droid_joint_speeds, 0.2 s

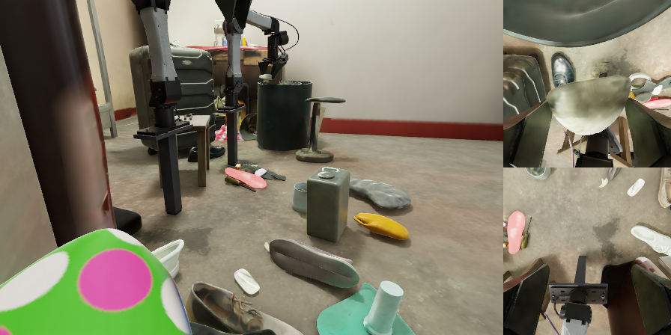R joints -10 84 109 -87 -5 -9, 270 -317 609, 47 1 -88, 1 -100 -1, 87. L joints 60 90 81 -70 -10 -3, 118 540 462, -5 25 -97, 89 -42 -15, 75. Camera 545 -1024 490, -30 89 -34, 95 32 0

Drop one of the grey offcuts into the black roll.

[0.00, 0.00, 0.00, 0.00, 0.00, 0.00, 0.00, 0.20, 0.26, 0.37, -0.06, 0.10, 0.09, 0.60]
